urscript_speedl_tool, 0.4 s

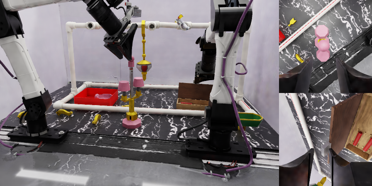R 287 252 987, 17 79 60, -20 62 -76, 31. L -49 102 736, 54 71 45, 68 -6 -73, 48. Camera 383, 0 31 95, 100 0 0

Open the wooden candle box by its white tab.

speedl(in_tool([0.000, -0.026, 0.017, -0.04, 0.00, 0.01]), a=5) # right
rq_move(169) # right
speedl(in_tool([0.000, 0.000, 0.000, 0.00, 0.00, 0.00]), a=5) # left
rq_move(121) # left
